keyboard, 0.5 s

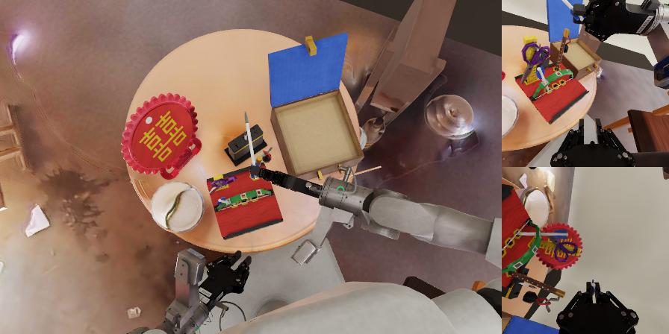R 11 869 202, -91 22 36, -27 -96 -8, 5. L -17 966 35, 59 49 64, 81 -38 -45, 19. Camera 1176, 0 97 24, 100 0 0

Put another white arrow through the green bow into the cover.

R> a4 r24 w15 k21 e2 j1 x5 L> d1 r1
